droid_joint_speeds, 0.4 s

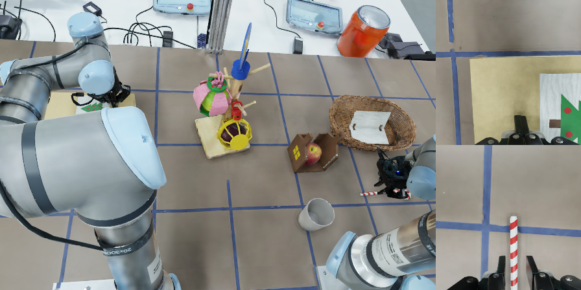R joints 47 -90 139 -139 -89 -137, 353 -516 51, 0 0 -100, 100 7 0, 25. L joints -76 -114 -95 -63 86 193, 626 367 119, 0 -9 -100, -2 100 -9, 1. Camera 1 199 954, 49 -16 -86, -8 -99 14

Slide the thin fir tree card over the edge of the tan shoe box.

[0.00, 0.00, 0.00, 0.00, 0.00, 0.00, 0.71, 0.00, -0.01, -0.01, 0.02, 0.00, 0.00, 1.00]
